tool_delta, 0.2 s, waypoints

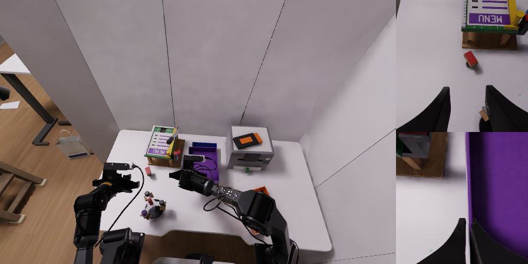R -34 829 399, -4 86 51, 100 4 0, 3. L -280 703 324, 5 72 70, 100 -1 -5, 32. Camera 972, 1 79 62, 100 -2 0

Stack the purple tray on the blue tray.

R582513566497499498497 L510616533446518545558
